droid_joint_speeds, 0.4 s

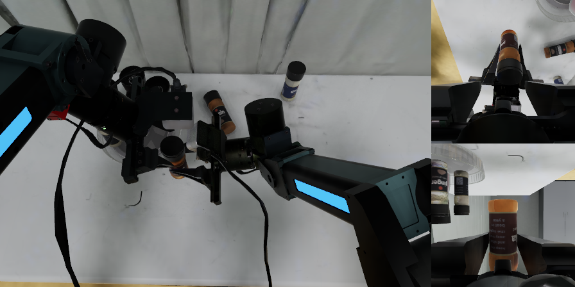R joints 23 130 71 22 -63 -34, 386 84 150, -2 96 -27, -100 -2 0, 37. L joints -11 112 97 -68 29 72, 376 90 238, 1 -50 -87, 100 7 -3, 64. Camera 149 1 719, 44 2 -90, 3 -100 -1

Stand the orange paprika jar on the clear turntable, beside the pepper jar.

[0.00, 0.00, 0.00, 0.00, 0.00, -0.01, 0.78, -0.01, 0.03, -0.08, 0.09, 0.00, 0.03, 0.22]
